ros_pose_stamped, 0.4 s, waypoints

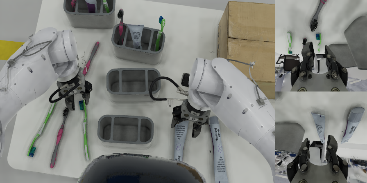R 386 -109 76, -33 13 -94, -12 -99 -9, 54. L 434 196 50, -29 -20 -94, 29 -95 11, 33. Camera 143 -5 1283, 27 3 -96, 11 -99 0
right_pose: {position: {x: 0.3864, y: -0.1090, z: 0.0757}, orientation: {x: -0.983, y: 0.050, z: 0.170, w: 0.056}}
right_gripper: {position: 0.0538}
left_pose: {position: {x: 0.4339, y: 0.1959, z: 0.0502}, orientation: {x: 0.974, y: 0.138, z: -0.160, w: 0.080}}
left_gripper: {position: 0.0331}

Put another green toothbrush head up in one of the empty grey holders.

right_pose: {position: {x: 0.3865, y: -0.1090, z: 0.0758}, orientation: {x: -0.983, y: 0.050, z: 0.170, w: 0.056}}
right_gripper: {position: 0.0541}
left_pose: {position: {x: 0.4350, y: 0.1973, z: 0.0198}, orientation: {x: 0.973, y: 0.144, z: -0.161, w: 0.080}}
left_gripper: {position: 0.0339}
